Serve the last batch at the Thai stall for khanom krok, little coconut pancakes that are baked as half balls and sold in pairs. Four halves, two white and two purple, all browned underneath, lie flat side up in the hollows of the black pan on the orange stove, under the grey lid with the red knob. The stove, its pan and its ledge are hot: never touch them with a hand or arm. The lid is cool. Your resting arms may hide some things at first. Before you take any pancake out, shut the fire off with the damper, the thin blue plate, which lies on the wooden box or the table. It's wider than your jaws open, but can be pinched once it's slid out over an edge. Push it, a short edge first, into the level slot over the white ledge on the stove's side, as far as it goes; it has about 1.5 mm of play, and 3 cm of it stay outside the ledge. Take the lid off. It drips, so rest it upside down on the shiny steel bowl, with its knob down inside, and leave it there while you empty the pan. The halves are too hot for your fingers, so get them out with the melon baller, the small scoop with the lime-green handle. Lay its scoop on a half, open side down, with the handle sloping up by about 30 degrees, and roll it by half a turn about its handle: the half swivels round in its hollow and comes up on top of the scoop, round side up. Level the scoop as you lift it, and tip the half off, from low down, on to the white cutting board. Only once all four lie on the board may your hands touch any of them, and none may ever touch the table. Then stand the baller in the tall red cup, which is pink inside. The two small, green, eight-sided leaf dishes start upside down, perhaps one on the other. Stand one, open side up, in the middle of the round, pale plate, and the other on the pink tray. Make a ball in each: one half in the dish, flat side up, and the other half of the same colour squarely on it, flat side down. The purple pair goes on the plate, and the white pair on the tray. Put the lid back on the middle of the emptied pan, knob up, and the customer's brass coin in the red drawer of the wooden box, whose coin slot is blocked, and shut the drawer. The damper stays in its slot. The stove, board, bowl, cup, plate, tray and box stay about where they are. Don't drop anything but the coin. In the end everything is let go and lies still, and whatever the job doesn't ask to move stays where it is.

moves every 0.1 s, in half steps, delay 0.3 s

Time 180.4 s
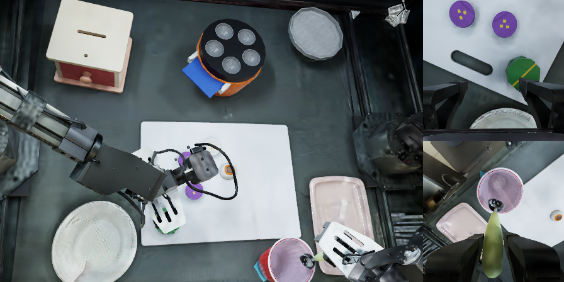C567 R591653255506599510580501441022 L520692283519598510453500588067

R487610493 L529538464
R486610495 L517542483
R488594499 L510538495
R492578501504500496490 L506534500
R494562503 L502524502
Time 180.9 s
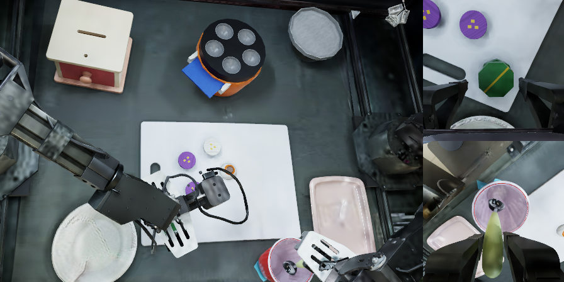C567 R589670252504600509581502441022 L527698274519598510455500589067

R496554506504500494490 L498518504
R497540508504502494490 L498514506
R499528508504502496490 L498512506
R499522510504502496514 L496510504502500504473
R501522510504502496509 L496510504502500504473
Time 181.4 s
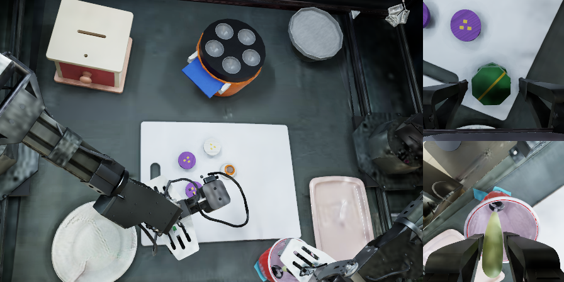C567 R587680251504600509581502442022 L528701273520597510455501589067

R501522510504502494505 L498510504502500504485
R501520510504502494500 L498510504502500502489
R501520510504502494500 L498510504502500502489
R499520510 L498510504502500502489
R499518508 L498510504
